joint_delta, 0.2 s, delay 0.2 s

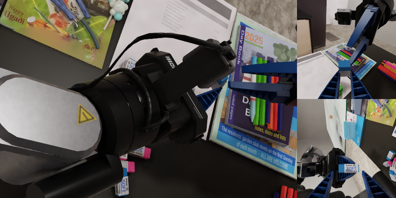R joints -54 -46 38 -59 -130 87 -94, 375 -62 231, -26 90 -35, 6 -34 -94, 52. L joints -29 54 -68 -128 -47 30 -10, 354 -26 207, 67 -72 -18, -70 -69 20, 16. Camera 34 275 708, 43 -36 -83, 25 -83 49

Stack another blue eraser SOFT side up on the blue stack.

R512516510473509470515501 L500500500500500500500494
